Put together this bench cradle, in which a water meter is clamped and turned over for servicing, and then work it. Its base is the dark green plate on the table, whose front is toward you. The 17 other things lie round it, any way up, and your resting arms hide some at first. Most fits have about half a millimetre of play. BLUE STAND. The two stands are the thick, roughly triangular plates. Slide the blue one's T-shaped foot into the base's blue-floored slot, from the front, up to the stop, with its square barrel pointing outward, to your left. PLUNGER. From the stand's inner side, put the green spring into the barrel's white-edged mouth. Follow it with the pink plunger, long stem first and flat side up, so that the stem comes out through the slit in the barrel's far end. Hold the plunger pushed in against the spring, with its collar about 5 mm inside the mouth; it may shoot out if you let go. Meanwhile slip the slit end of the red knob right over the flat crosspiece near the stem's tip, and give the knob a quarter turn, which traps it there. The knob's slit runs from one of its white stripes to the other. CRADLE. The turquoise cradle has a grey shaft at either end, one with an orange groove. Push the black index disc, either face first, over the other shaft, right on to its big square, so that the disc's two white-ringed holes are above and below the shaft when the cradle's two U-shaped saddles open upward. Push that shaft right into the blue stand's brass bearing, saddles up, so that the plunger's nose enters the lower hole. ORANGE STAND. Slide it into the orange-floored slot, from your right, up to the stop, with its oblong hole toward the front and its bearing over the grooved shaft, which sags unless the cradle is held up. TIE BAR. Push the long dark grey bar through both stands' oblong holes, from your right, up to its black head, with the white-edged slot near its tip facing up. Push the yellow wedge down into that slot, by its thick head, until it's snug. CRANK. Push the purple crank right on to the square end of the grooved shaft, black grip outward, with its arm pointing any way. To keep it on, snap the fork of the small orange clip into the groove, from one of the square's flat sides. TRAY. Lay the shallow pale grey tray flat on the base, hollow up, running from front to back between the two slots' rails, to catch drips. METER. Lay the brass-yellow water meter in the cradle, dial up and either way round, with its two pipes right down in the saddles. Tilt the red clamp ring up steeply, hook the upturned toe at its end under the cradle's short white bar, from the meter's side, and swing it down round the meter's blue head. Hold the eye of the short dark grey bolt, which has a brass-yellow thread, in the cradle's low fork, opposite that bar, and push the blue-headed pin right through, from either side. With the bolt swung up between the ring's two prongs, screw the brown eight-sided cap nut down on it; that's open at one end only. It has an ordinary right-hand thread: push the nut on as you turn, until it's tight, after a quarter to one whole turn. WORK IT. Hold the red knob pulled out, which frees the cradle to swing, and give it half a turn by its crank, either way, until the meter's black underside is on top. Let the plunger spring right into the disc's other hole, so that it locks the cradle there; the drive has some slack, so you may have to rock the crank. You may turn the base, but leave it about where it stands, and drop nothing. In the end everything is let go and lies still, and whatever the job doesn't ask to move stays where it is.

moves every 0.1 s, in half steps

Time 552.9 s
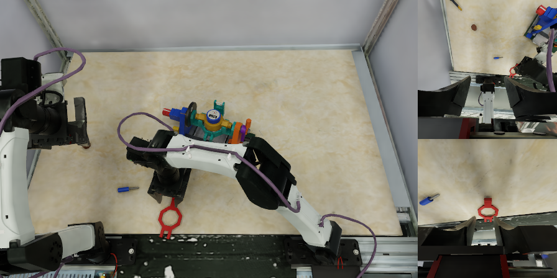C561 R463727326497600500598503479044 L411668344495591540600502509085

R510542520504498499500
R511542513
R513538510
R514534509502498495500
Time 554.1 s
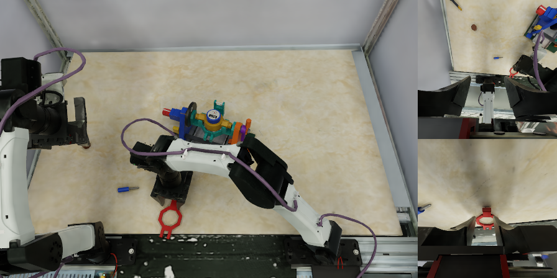C561 R464735326499600499598501479044 L411668344495591540600502509085

R515514511
R515514511
R514510509
R507506508
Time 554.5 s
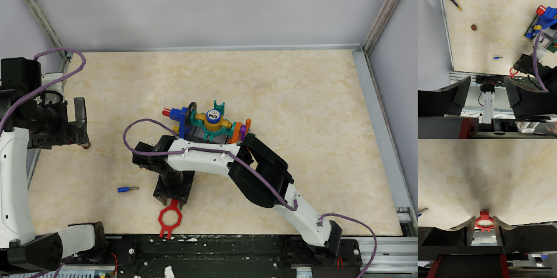C561 R466737328500600500598500479044 L411668344495591540600502509085

R501500504
hold
hold
hold
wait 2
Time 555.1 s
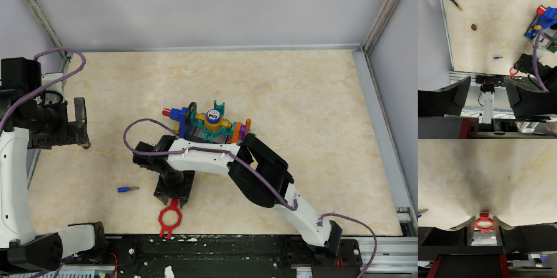C561 R466737328500600500598500479044 L411668344495591540600502509085

R500498500498500501460
R500498500500500500460
R497498499500500500469
R497498499500500500482
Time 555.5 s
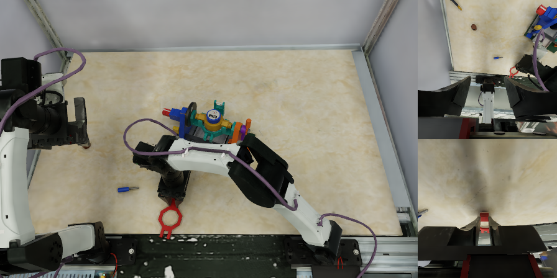C561 R466737328500600500598500480019 L411668344495591540600502509085

R498498501500500500482
R499498503501500502482
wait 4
R501474502
R501450504500500504490
R501428519504502516490
R498408535508504527490
R504382554513508540490
R512376564515508545490
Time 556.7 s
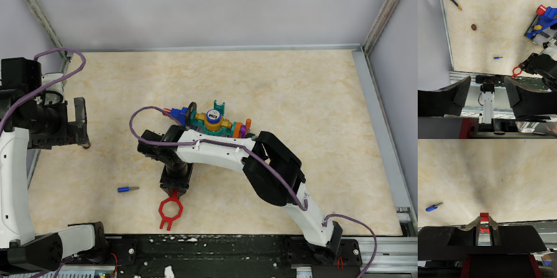C561 R468726333491600505597510477019 L411668344495591540600502509085

R520374574520510552490
R522374579525510555490
R532364588531510559490
R534352598539510562490
